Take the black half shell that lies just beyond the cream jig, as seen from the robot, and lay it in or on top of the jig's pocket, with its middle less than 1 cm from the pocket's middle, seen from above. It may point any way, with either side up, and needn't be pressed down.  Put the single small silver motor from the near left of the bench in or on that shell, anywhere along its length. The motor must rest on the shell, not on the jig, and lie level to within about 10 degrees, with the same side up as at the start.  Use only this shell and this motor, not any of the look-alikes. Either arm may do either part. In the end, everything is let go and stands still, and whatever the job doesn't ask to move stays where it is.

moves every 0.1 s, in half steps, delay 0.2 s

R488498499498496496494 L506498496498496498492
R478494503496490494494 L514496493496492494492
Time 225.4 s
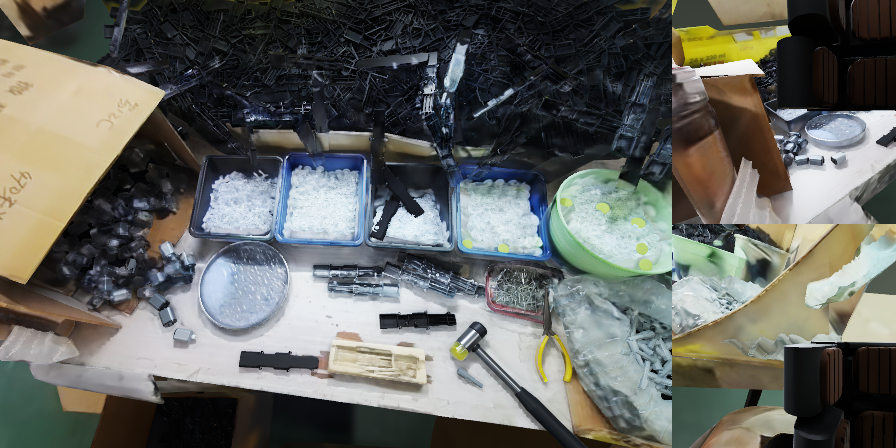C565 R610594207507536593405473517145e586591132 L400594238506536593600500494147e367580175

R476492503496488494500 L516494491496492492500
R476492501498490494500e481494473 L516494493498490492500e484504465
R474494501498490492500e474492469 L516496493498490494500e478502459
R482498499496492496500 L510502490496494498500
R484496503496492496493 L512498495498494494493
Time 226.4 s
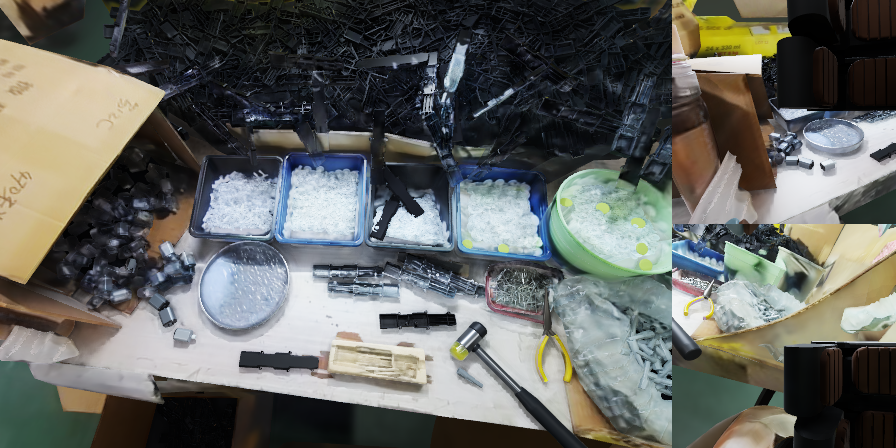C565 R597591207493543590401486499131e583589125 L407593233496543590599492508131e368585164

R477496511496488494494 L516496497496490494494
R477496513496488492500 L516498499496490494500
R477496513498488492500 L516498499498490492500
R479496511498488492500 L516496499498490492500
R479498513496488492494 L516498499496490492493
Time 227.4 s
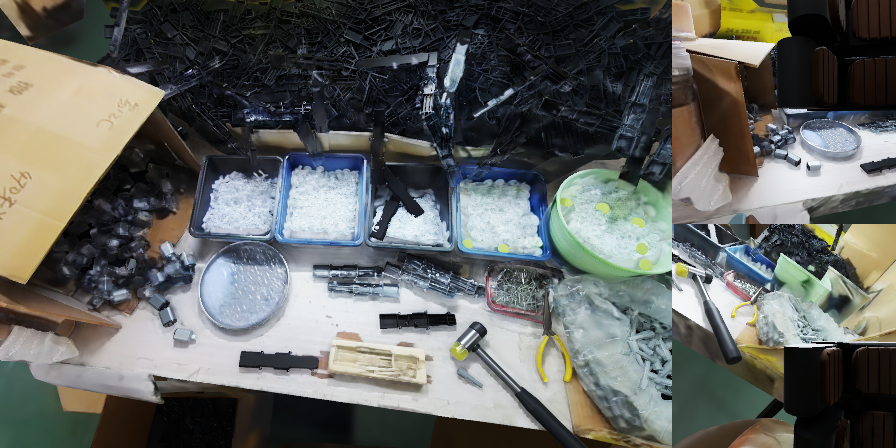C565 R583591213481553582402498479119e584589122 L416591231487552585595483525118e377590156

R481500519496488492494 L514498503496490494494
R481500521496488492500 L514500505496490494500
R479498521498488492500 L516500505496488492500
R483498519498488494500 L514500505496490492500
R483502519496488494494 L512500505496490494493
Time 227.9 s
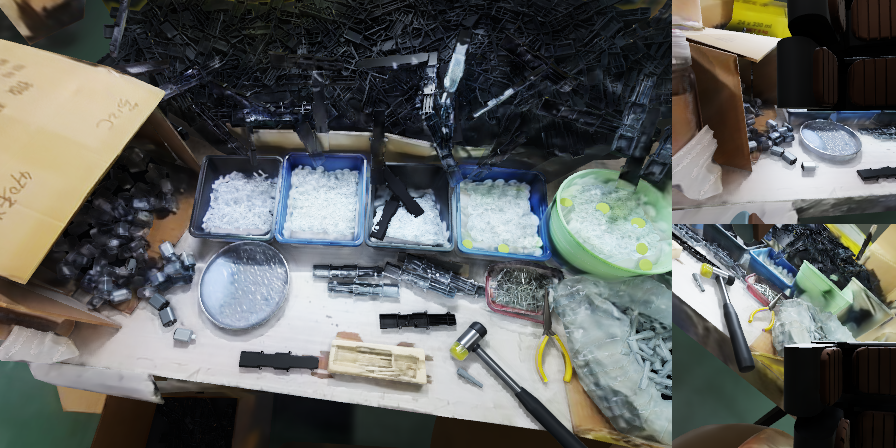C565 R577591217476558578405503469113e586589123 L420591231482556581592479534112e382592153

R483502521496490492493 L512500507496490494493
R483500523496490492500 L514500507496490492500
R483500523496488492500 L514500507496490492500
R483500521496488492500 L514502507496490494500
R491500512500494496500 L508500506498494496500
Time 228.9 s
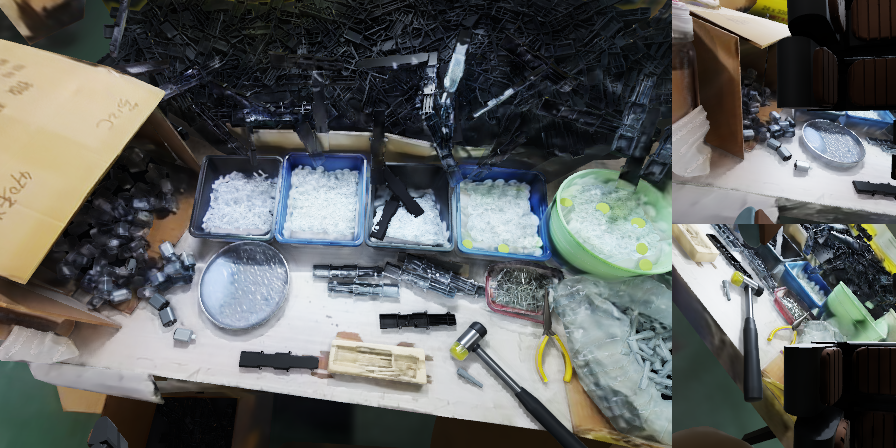C565 R568592226469568567414510450099e590590126 L426592233476565572583475550099e392594149

R491500516498492496500 L508502508496492496500
R493502516498494496494 L506502508498492496493
R487504523498490494494 L509502512496492494493
R485502525498490492500 L511502514496490492500
R487502525496490492500 L511502514496490492500
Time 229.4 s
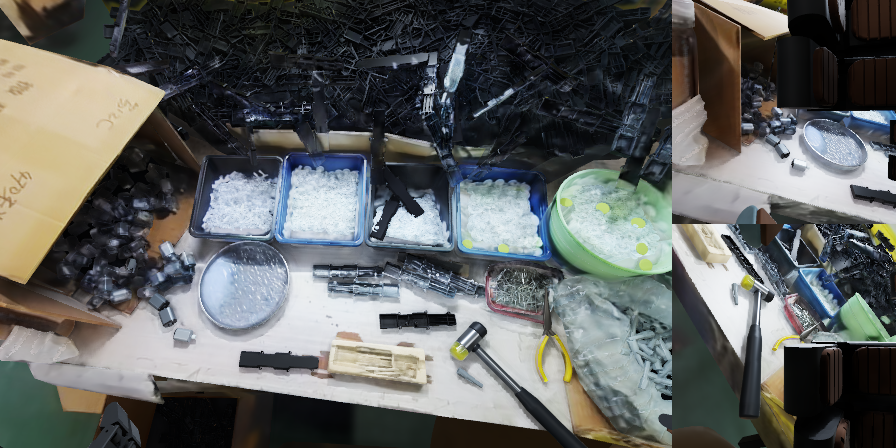C565 R564594230467572561420513442093e593591129 L429593235474569568579474556092e397595148

R487502525496488494500 L511504512496490494500
R493502518498492496500 L506502508498494496500
R493502518498494494493 L506504510496494494494
R489504523496490492493 L509504514496490494494
R487504527496488492500 L511504514496490494500
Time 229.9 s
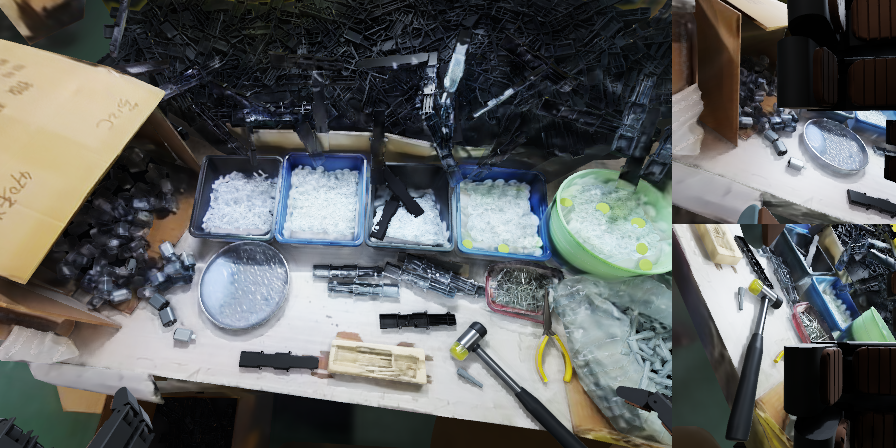C565 R560595235466576556425515435090e596592132 L431594237473572564574473562090e402595147

R487504527498490494500 L511504515496490492500
R489504527498490494500 L509504516496490492500
R493502518498492494500 L504502510498494496500
R493502518498492494494 L505504512498492496493
R491504524496490494494 L507506516496490494493
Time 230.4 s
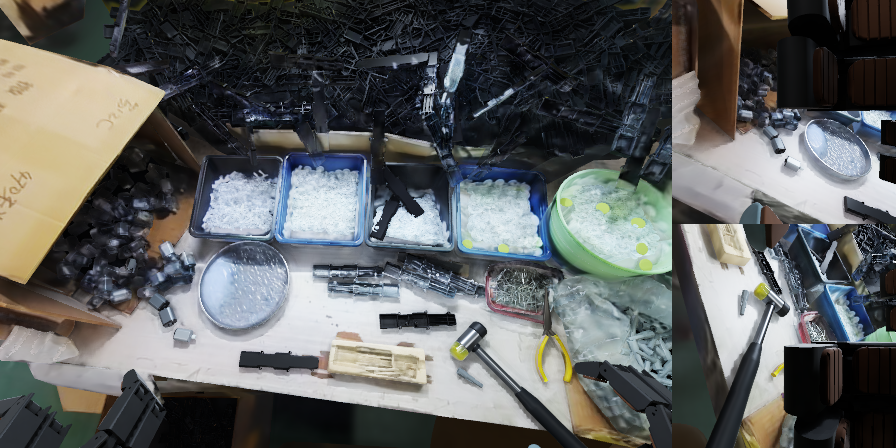C565 R557597241466580549433516428086e598592136 L434595240471575559568472568086e407595147

R491504526496490494500 L509506516494492492500
R489504527496490494500 L509506516496490492500
R489506527496490492500 L507506516496490494500
R493502518498492494500 L505506512496494496500
R495502518498492496494 L505506514498492496493
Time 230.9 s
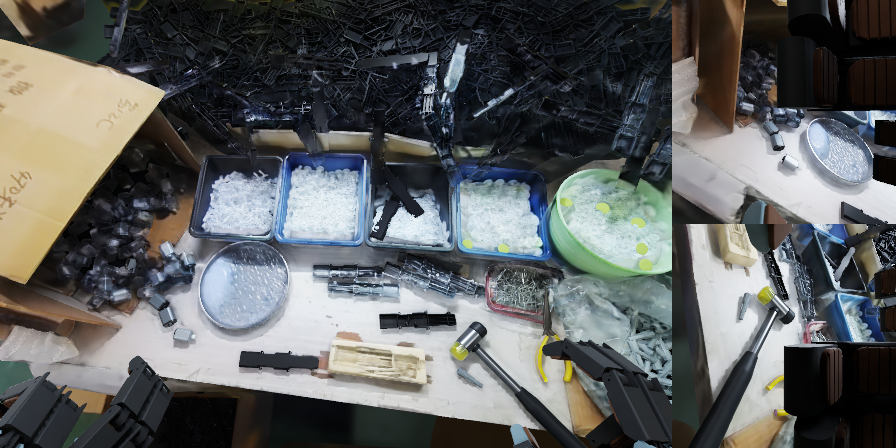C565 R553598247466584542442516420080e601592140 L436597243470579554561472574079e412594146

R491506524496490494494 L507506518496490494493
R491506528498490492500 L507508518494490492500
R491506526498490492500 L505508518496490492500
R491506526496488492500 L507508518496490492500
R495502518498494496500 L505504512498494496500
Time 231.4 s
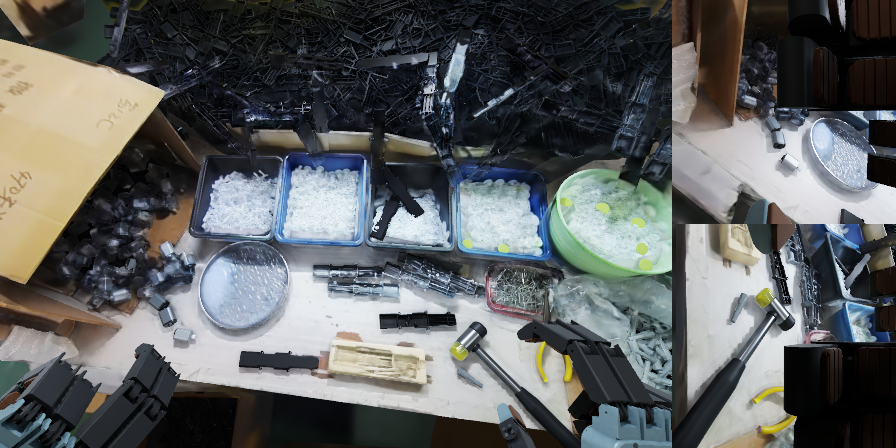C565 R550601252468587536450517415074e603592145 L437599247470583548554473580072e417594147

R497502518498494496493 L503504514496494496494
R491506524496490494493 L503508520496490494494
R491506526496488492500 L503510520496490494500
R493506526496488492500 L505510518494490492500
R493506526496490492500 L505508520496490492500
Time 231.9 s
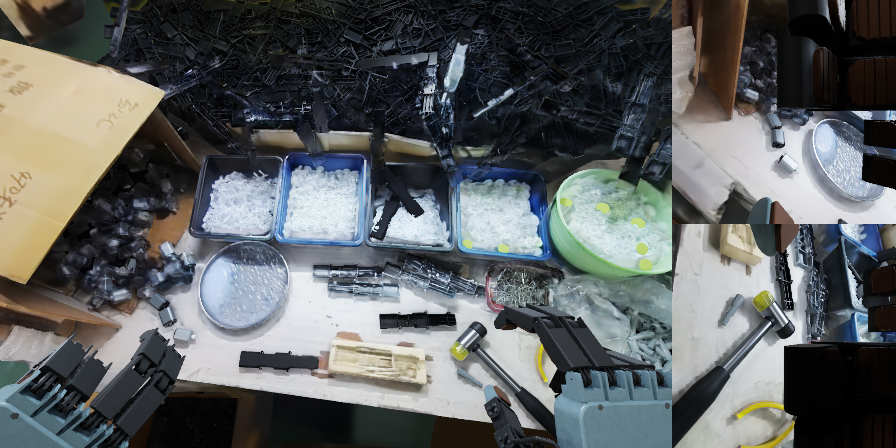C565 R547603257469591529459515410066e605591150 L438601250470585543547474584066e422592148

R493506526496490492494 L505510522496490492493
R491508526496488492494 L503512524494490494493
R491508526496488492500 L501512524494490494500
R493508526498488492500 L501510524496490492500
R495506524498490494500 L503510520496490492500
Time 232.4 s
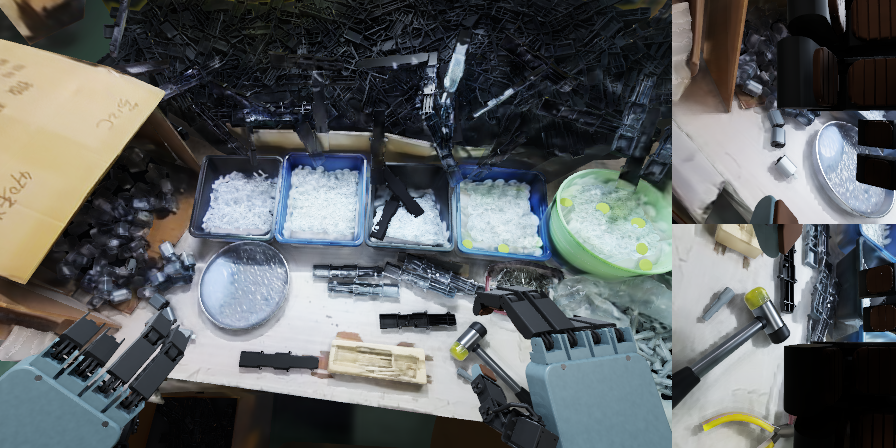C565 R544606263474594521470513405060e608589157 L438604256471589536538476589059e426591150

R497506522496490492494 L501512520496490494494
R495506522496490492494 L501512522496492494494
R495506520496490494500 L501510520496492494500
R495506518498490494500 L499510518496492494500
R497506518498492494500 L501510516496492494500
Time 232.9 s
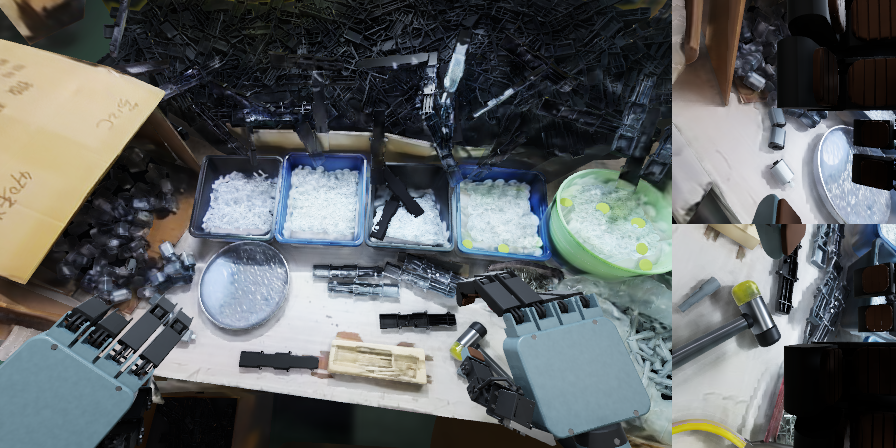C565 R541609268478596515481511402054e610587163 L439607261474592530530478593053e430590153

R499504518498494494500 L501508516496492496500
R501500512 L500504510498496496500
R500500510500496496494 L498504510498496496494
R498502510498494496494 L499508512498496496494
R501500512498496496500 L501506512498496498500
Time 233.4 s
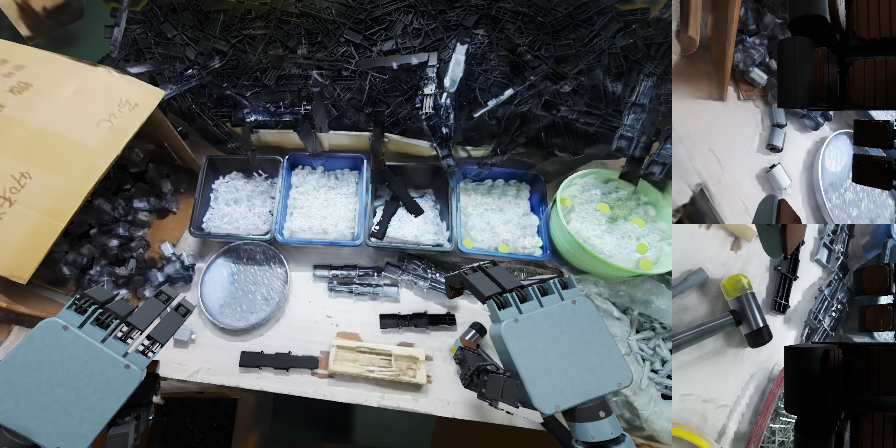C565 R540611270481597511487509401051e611584168 L438608264475593527525480595050e432589155

R501500512498496498500 L500506510496496498500
R500500510500496498500 L498506508498496496500e494502502
R502500510500496496500 L498506508e494502500
R500500508 L500506508498496498500
R500500508500498498500 L500504508
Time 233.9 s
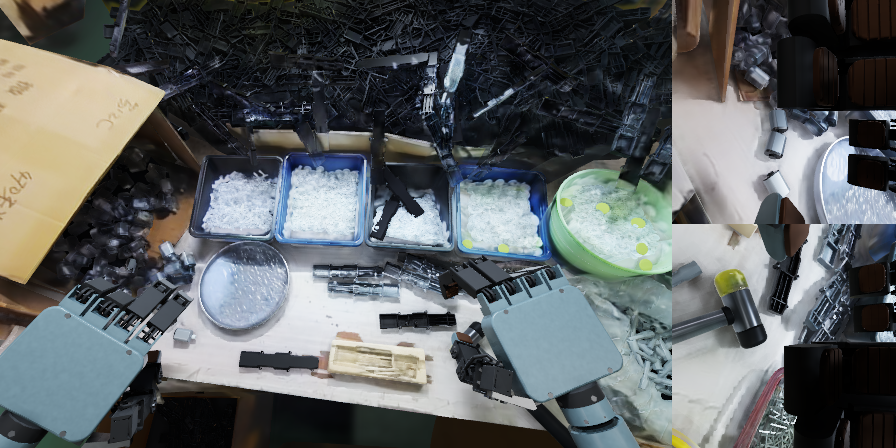C565 R539612272483598508492507401048e612583171 L438610266476594524522481596047e432588156

R500500508 L500504506
R502498508500498498500 L500504506498498498500
R502498508 L500504506
R502498506498498498500 L500502506500496498500
R502498506 L500502506
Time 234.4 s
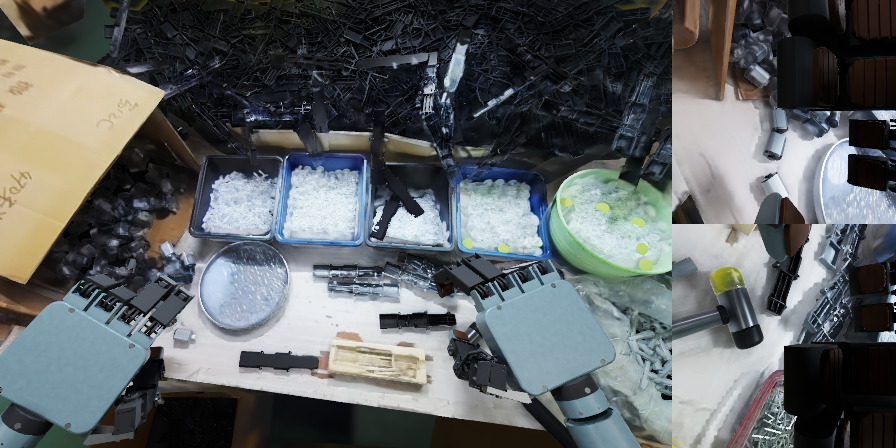C565 R538613273484598508494507400048e612582173 L438611268476594523520482596047e432588157

R502498508500498500500 L502504504498498496500e492504498
R502498508 L500504506e490504498
R502498508500498498500 L500504506
R500498506 L500504506498498498500
R502498506500498498500 L500504504
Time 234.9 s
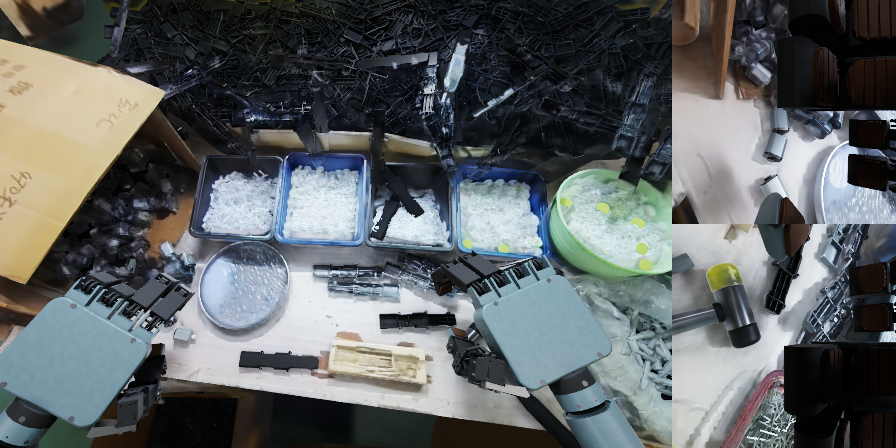C565 R538614274484599506496505400048e612581174 L437612269477595522518482597047e431589157

R502500506 L500502506498496498500
R502498508500498498500 L500502506
R502498506 L502502504
R504496506
R504496504
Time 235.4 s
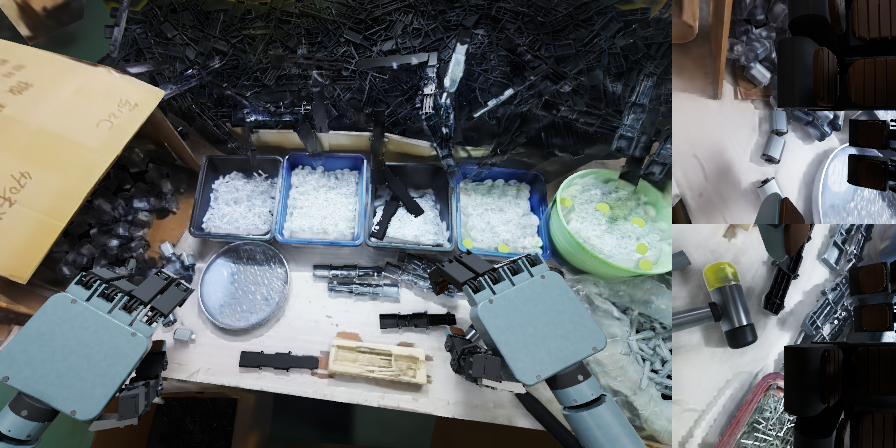C565 R537614274486599505498505400048e613580176 L437612270478595521517483597047e432588158

R504496504
R504496504
R502498504
hold
hold
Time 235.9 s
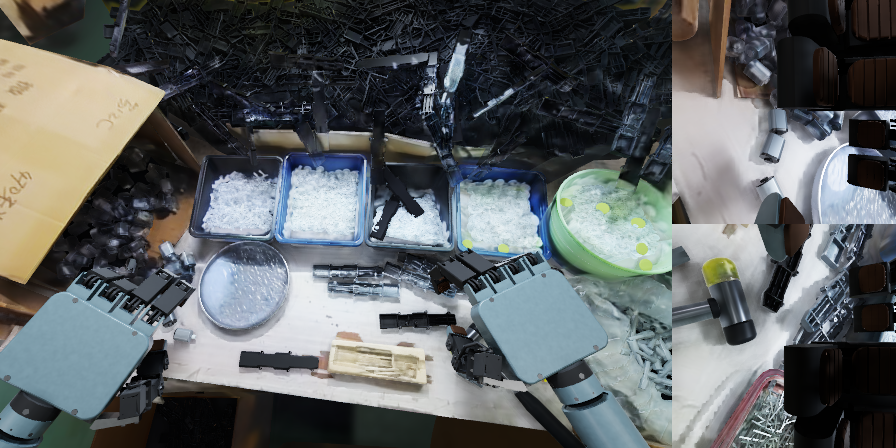C565 R538614275486599505498505400048e613579176 L437612270478595520516483597047e432588158

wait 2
R498508506508502494500 L500512504502500500493
R497518512515502487500 L498522506504500500493
R492516506512500489500 L500518504
R494516508511502487500 L500518506502502500494
R495520512513502487500 L500524508504502500493
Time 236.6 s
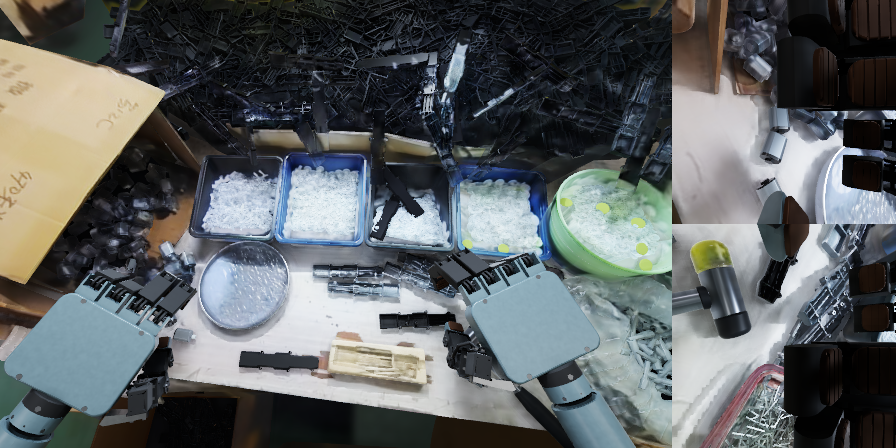C565 R538617276492599512498512401048e610579177 L438615271478595522516482597040e432588159

R494516508510500492500 L500518506
R496516510512500489500 L500518506500500500495
R495520512515502485500 L500524508502500500493
R494514508512502489500 L502518506
R494516502 L502516502
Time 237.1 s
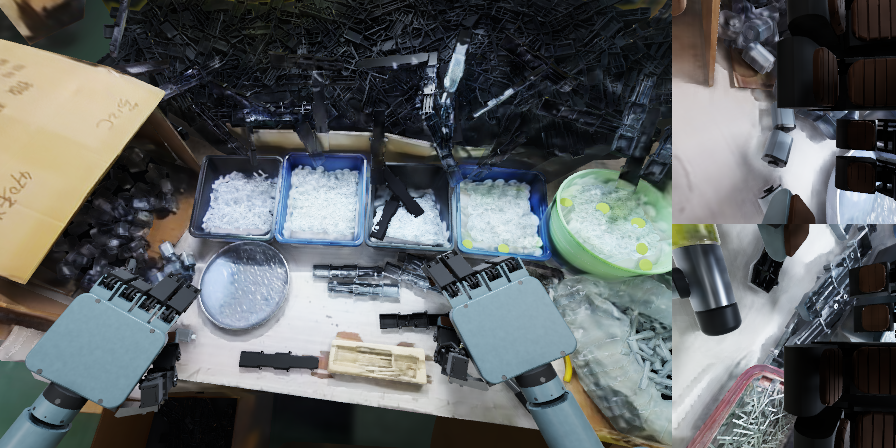C565 R537622279504597525498525403048e604579179 L437621273478594524517479596026e431588161

R498520500 L500520500
R500518500 L500522500
R500516502 L500520500
R488508501 L502510492
R482502499 L505502484
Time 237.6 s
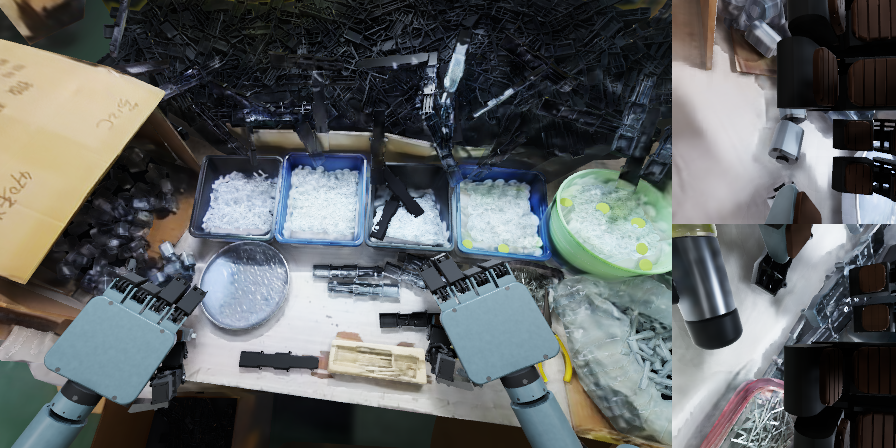C565 R536625280504596527498527404046e599578180 L438625274479595525517478596024e431588161

R478500499 L507500482
R476502501498500500500 L507502480
R476502501 L505502480
R476500499 L507502480
R476500499498500500500 L507500480
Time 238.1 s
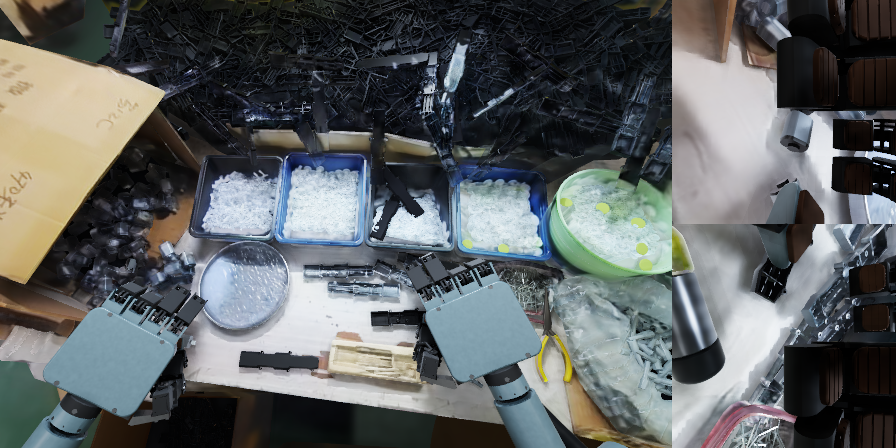C565 R531625280505596527498527404045e593578181 L438626269478594525516478596023e432588158

R476500499 L507500480
R486488501 L504492490
R496476500 L500480498
R498472500 L500474500e491504488
R500482500 L500484500e490504490
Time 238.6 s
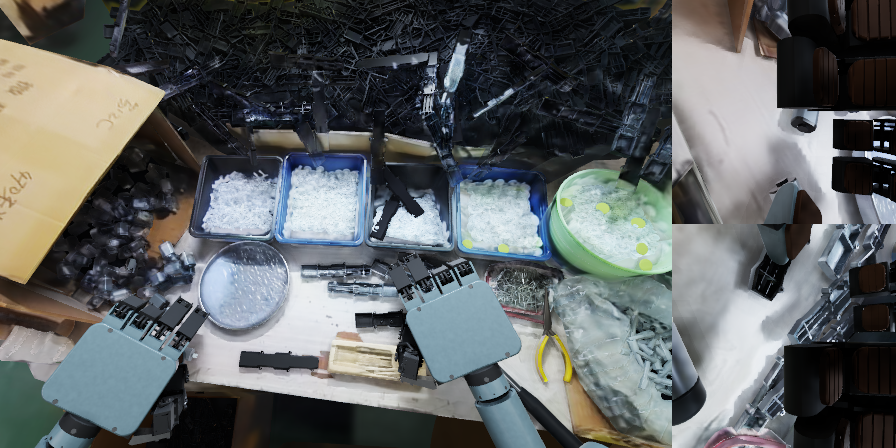C565 R526623280506596526499526403048e591577181 L440624266478594525517479596025e433588154

R502494494496500504488 L500494496500500502510
R503500488492500504488 L498496494498500500510
R505502488492500504500 L498496492496500500505
R505502488494500504500 L498496494
R504502490496500502500 L500496496
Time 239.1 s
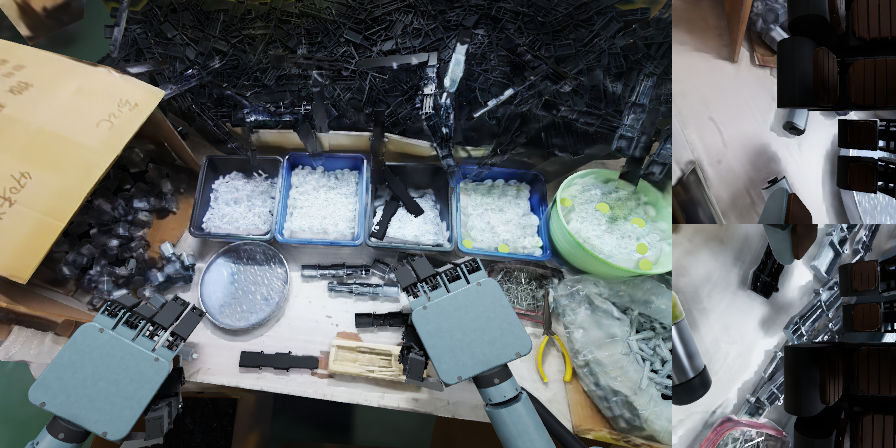C565 R527621278503598522498522402034e595579180 L440621265478595523517480597033e432588153

R504500492496500502500 L500496496498500500500
R504500492496500502500 L498498494
R502502492496500502500 L498498496498498502500
R502502494496500502500 L500498496
R502500494496500502500 Le490504492
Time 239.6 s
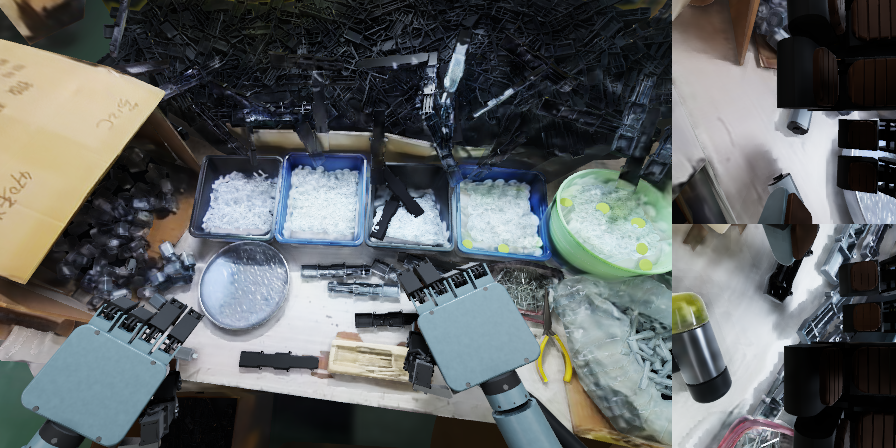C565 R527621276501598518498518402034e598580178 L439620263477595521516482597033e432589151

R502500494 L500498498498500500500e488506495
L500498498
R500502500 L498502498
R500504500
R500504500 L500502500
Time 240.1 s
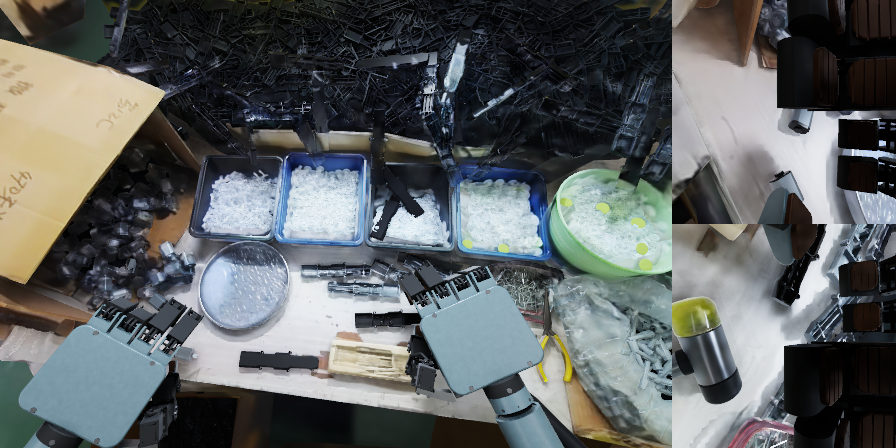C565 R528621275500599516497516401034e599581177 L439620263477595520516483597034e432589150

R500504500 L500504500
R500506500
R500506500 L502502500
R500504500 L500504500
R500504500
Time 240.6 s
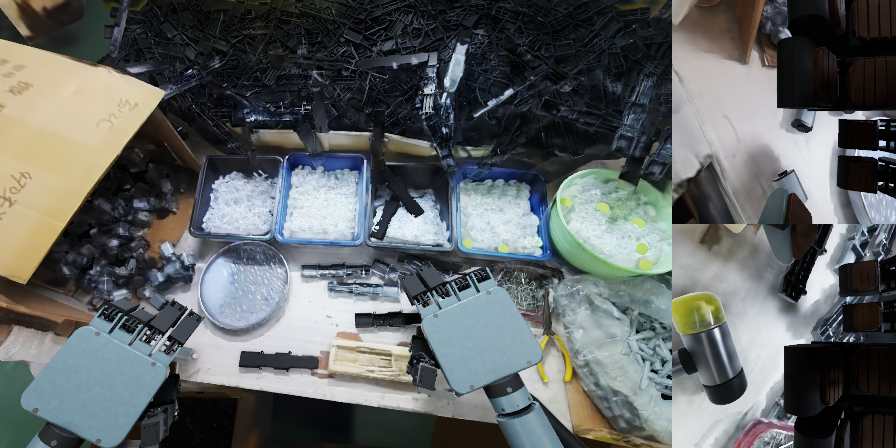C565 R528623275500599516497516401034e599581177 L439621263477595520516483597034e431589150

R500506500 L500502500
R500506500 L500502500
hold
hold
hold
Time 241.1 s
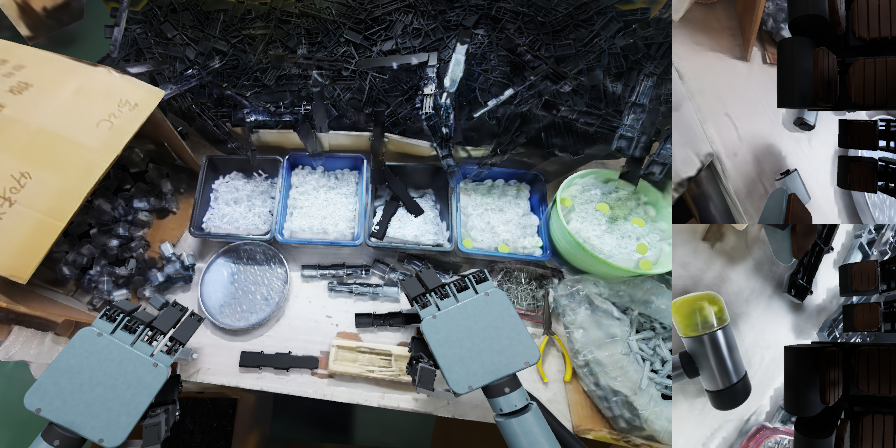C565 R529624275500599516497516401034e598581177 L439621263477595520516484597034e431589150

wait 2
R500504500 L500506500500504500500
R502508500 L498510500500508500500
R502510500 L496512500500508500500
R502508502 L496510500500506500500
R502508502 L498508500500506500500
R500506500 L498506500
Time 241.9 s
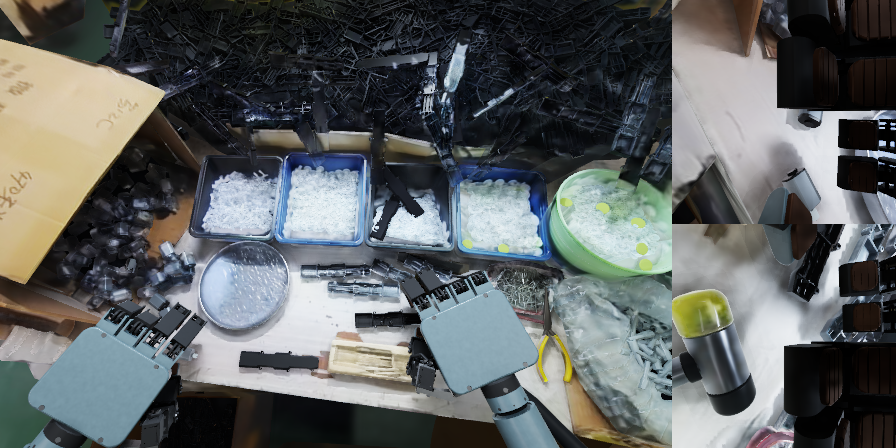C565 R529626275500599516497516401034e598580178 L439624262478595521521484596034e428590151

R500504500 L498506500
R500504500 L500506500
R500504500 L502506500
R500504500 L500506500
R500504500 L500506500
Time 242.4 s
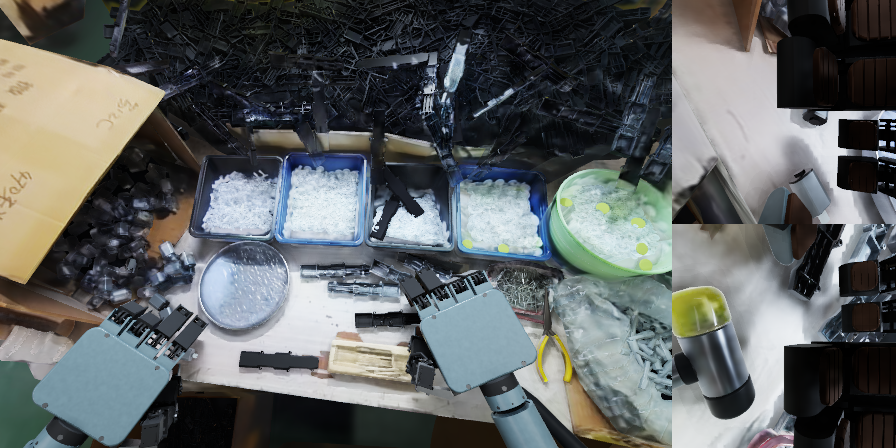C565 R529627275500599516497516401034e597580178 L439626262479595521522484596034e426591152

R500504500 L500504500
L500504498
R500502500
R500504500 L500504500500500500496
R500506500 L500504500
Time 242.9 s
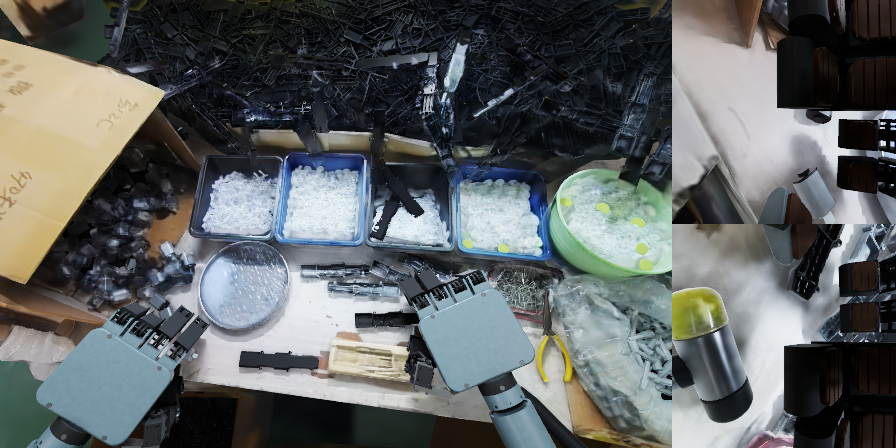C565 R529627276500599517497517401033e596580178 L439627262479595521522484596034e426591152

R500506500 L500504500
R500506500 L500504500
R500504500 L502504500
R502506500 L500504500
R502506500 L500504500
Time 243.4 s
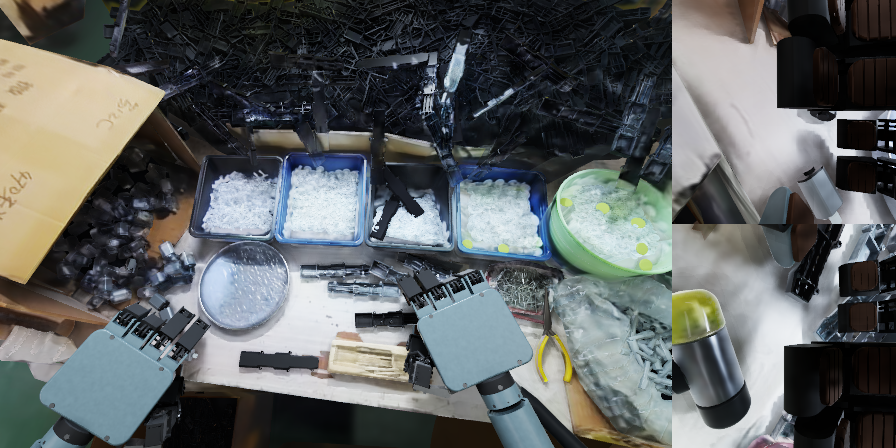C565 R528627276500598517497517402031e595580179 L438628262479595521522484596031e426591152

R500504500
hold
R502504500
hold
hold
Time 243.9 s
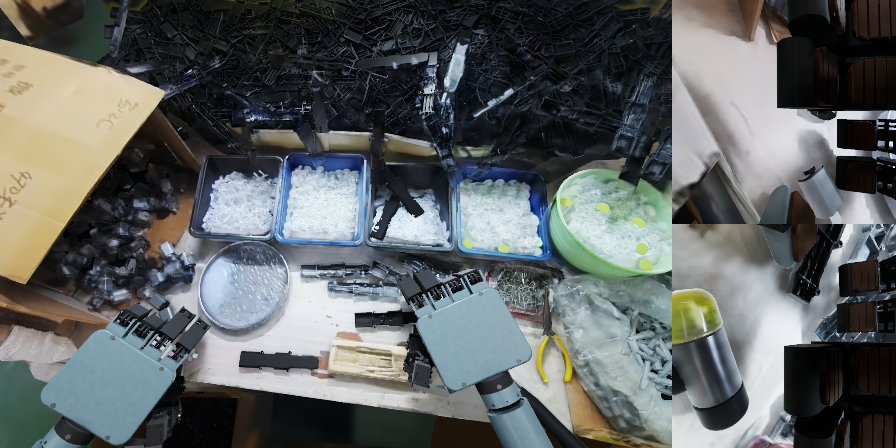C565 R528627276500598518497518402031e595579179 L439628262479595521522483596030e426591153

hold
hold
hold
R500504498
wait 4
R502504498498504500495
R504506498498510500495
R502506496498508500500
R500508496498510500500
R502508498498512500500
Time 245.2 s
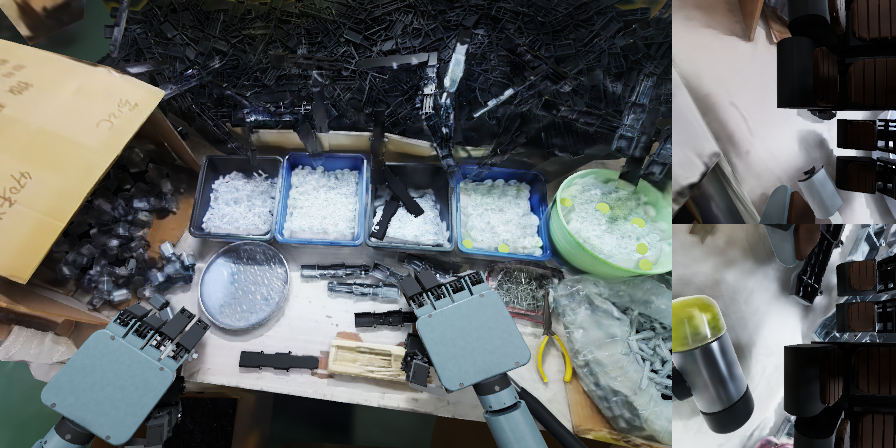C565 R528627276500598517493517402028e593580178 L439628262479595521522483596030e426591153

R502506496498508500500
R502504496
R500506498
R504510496
hold
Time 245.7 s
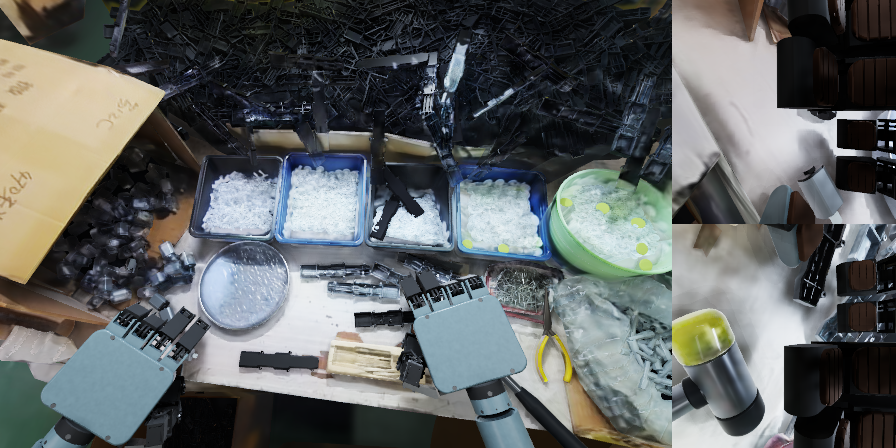C565 R528628276501599517487517402027e590581176 L439628262479595521522483596030e426591153

hold
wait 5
R502504500
hold
hold
R502504500496500500500
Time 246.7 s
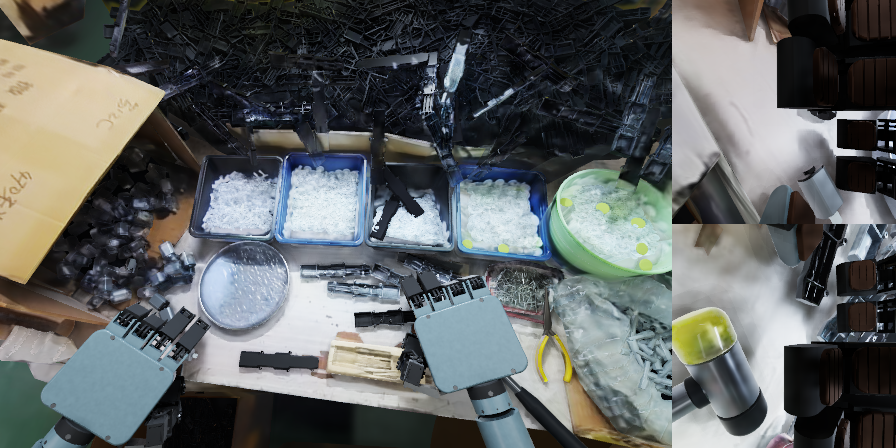C565 R528628276501599517487517402028e590581176 L439628262479595521522483596030e426591153

R502506500492498500500
R502508500490498502500
R504508502490498502500
R502508500494498500500
R504508500498500498492 L500502500500500500487
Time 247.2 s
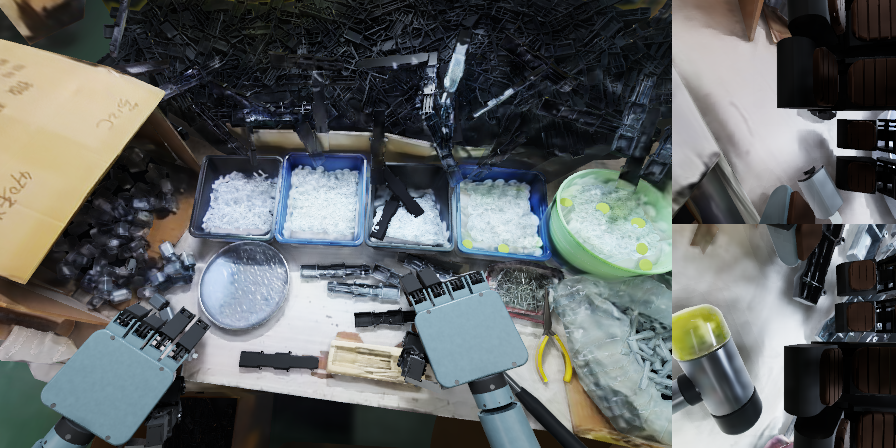C565 R528628276500599512488512401027e591581176 L439628262479595521522483596030e426591153

R504510498498500498492 L498504500500500500487
R502510498 L498506500
R506516496 L500506500
R502504498 L500504500
R508510498
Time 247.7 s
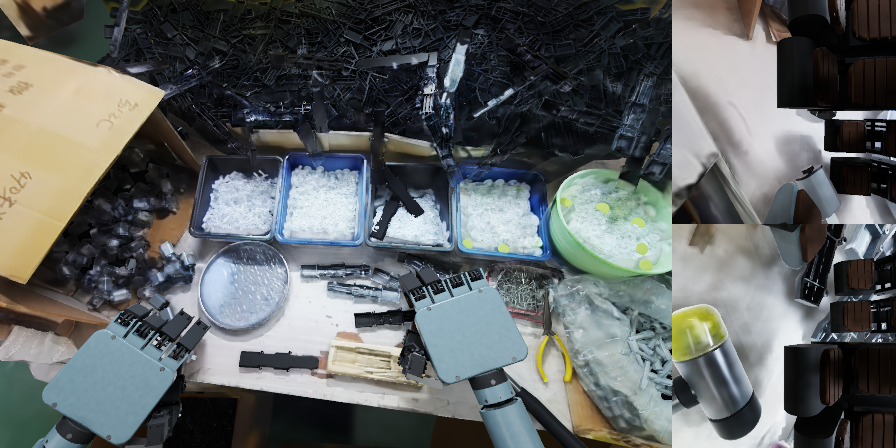C565 R528628276501599510489510401021e592581177 L439629263480595522523483596018e426591153

L500502500500500500494
L500502500500500500494
hold
hold
hold
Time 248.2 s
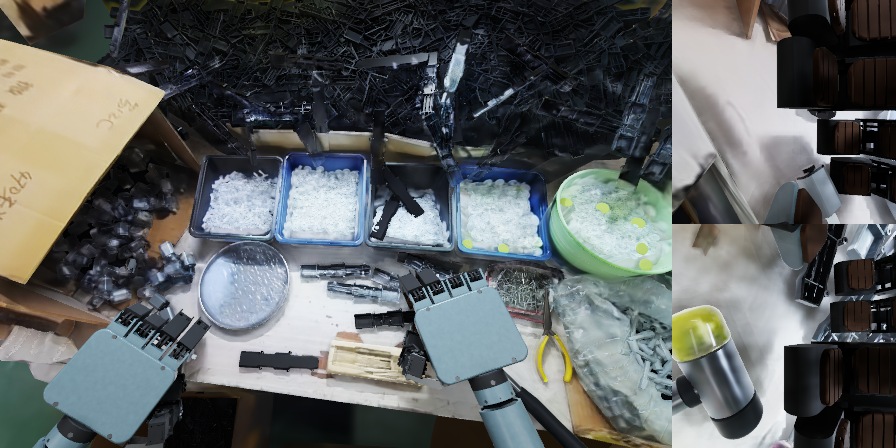C565 R528628276500600510488509401021e592581176 L439629263480595522523483596014e426591153

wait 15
R502500500
R502496500
R502496498
R500496498
hold
hold
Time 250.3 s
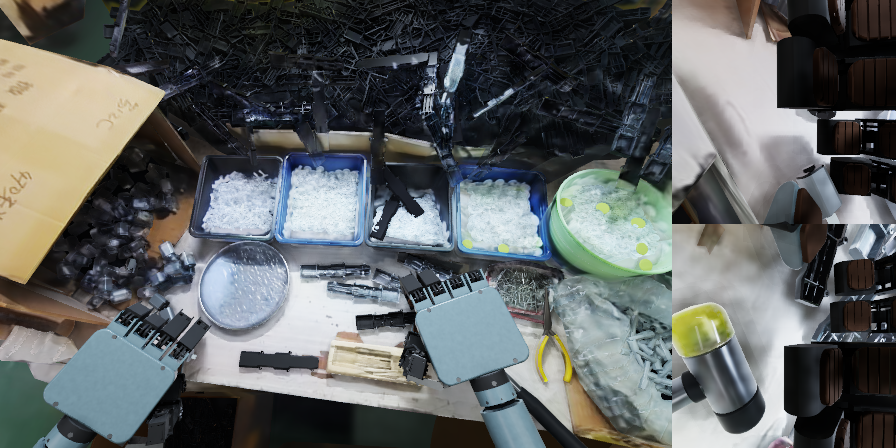C565 R528628275501600509489509401021e593581176 L439629263480595522523483596014e426591153

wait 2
R502488500 L500488500
R500476500 L500478500
R500472500 L500474500
R500472500 L500474500
R500482500 L500482500
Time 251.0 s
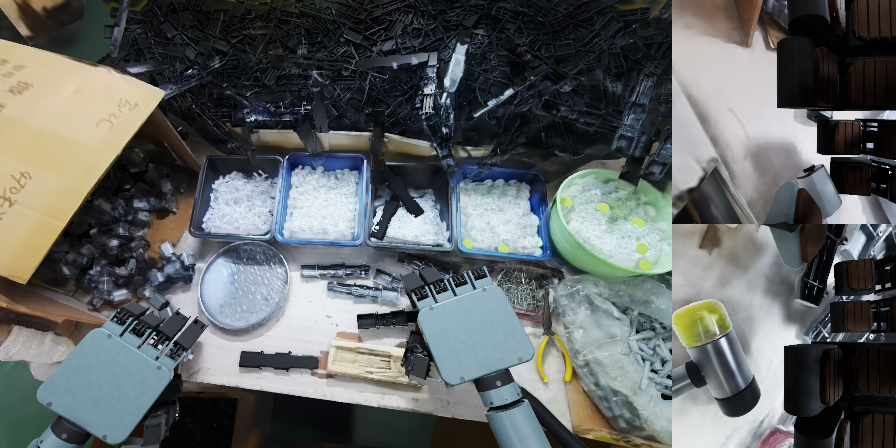C565 R529624275502600509489509401021e594582175 L438626263479595522522483596014e426591153

R496490496 L508484500500502500500
R496492492500498502500 L516480499500504500500
R494490492500496502500 L516478501
R496492492500496500500 L516478501500504500500
R496492492500496500500 L518478499
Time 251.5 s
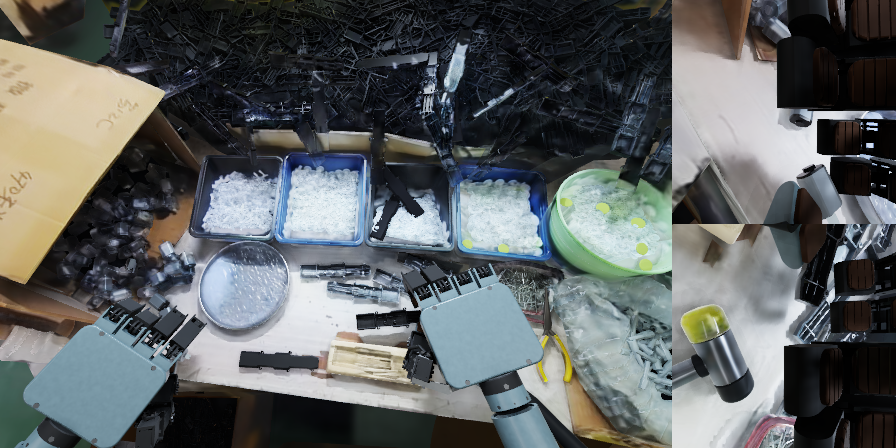C565 R528621274501600509490509401021e595583174 L440621262479595522524483596014e427591152

R496492492 L516480499500504500500
R494494490500498500500 L520484499
R493496488 L524490499502504500500
R493498488500498500500 L528492499
R492500490 L528492501
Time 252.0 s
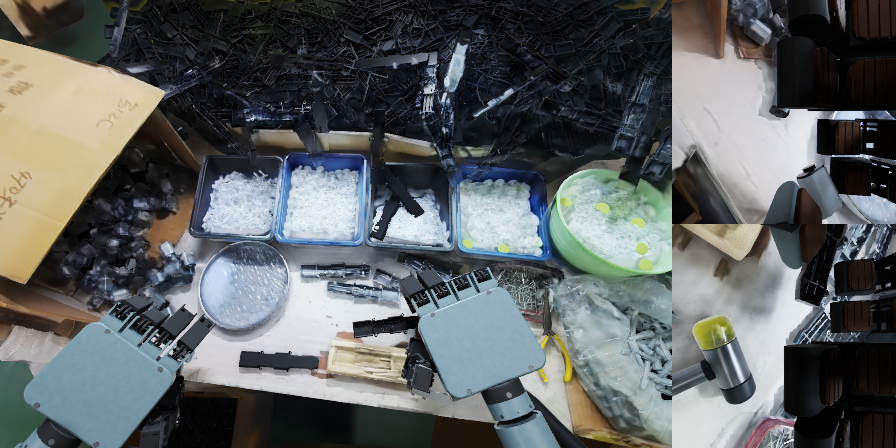C565 R527619272501600509492509401021e596584172 L446617262480596522527484595014e428590152

R492498490500498500500 L528490501500502500500
R493498488 L528490499500504500500
R496498492 L518494499
R496500492500498500500 L518496499
R494500490 L524498499
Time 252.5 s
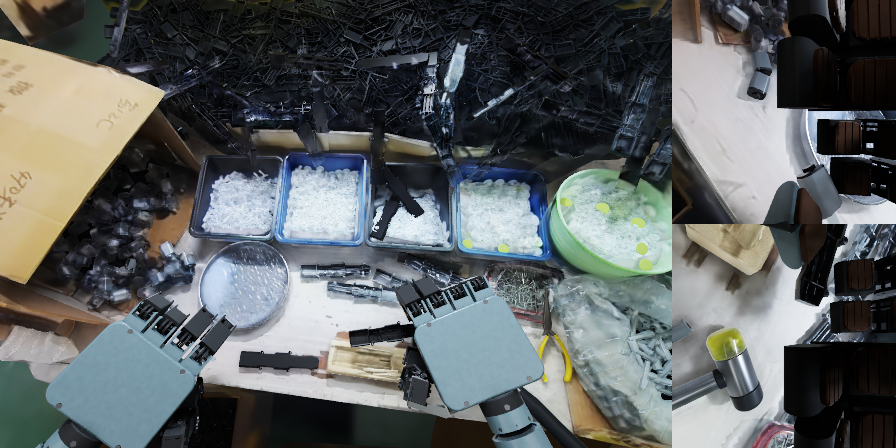C565 R525619269501600509494509401021e596585170 L452615261481595523530484594014e431589151

R491500488 L530496499500502500500
R493500488500498500500 L528496499
R493500488 L526496499500502500500
R494498490 L524496499
R494500492 L520498499
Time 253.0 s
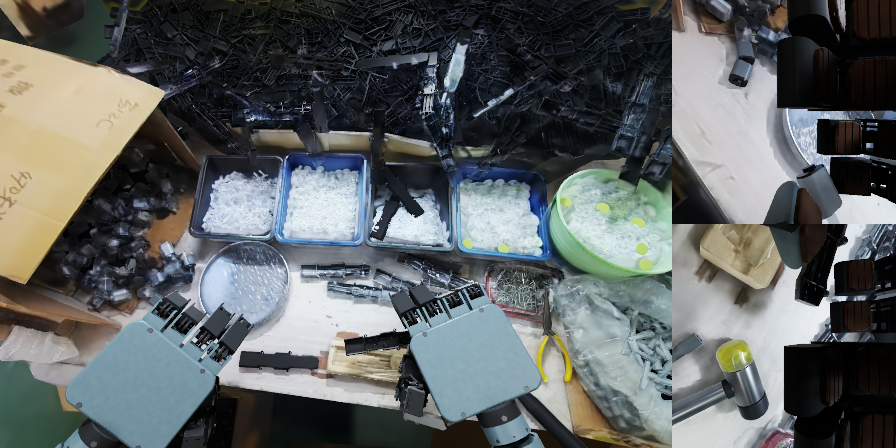C565 R524618267501600509495509401021e596585169 L459613262481595523531483594014e434588151

R496500492500498500500 L520498499500502498500e492502498
R496500492 L518498499e488504499
R496500494 L514500499
R496500494 L514500499
R496500496 L514498499
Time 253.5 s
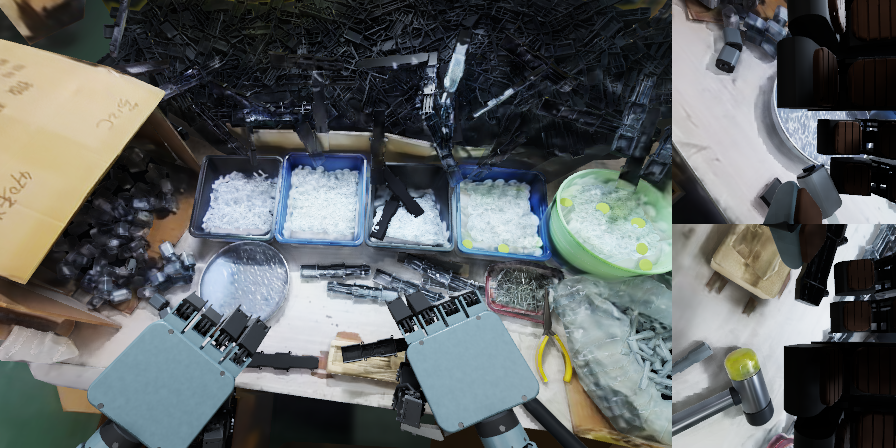C565 R522619265501600509496509400021e596586167 L463614261481595523532484593014e434587150

R496500496 L512498499
R498500496 L510500500500502500500e490504500
R498500496 L510500500e486506501
R498500496 L508500500
R498500496500498500500 L508498500
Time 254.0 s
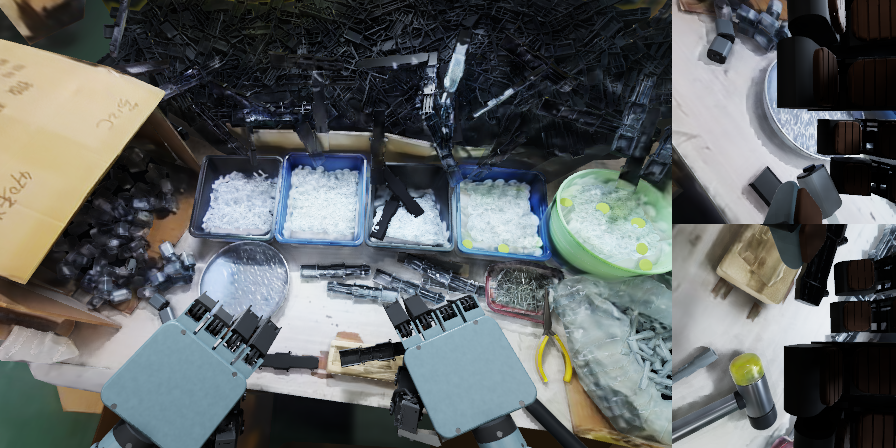C565 R522619263501600509496509400021e596586167 L466614261481595523532484593014e435587150

L508500500
R500500498 L506500500
R498500498 L506500500
L506500500
R498500498 L506498500e488506501
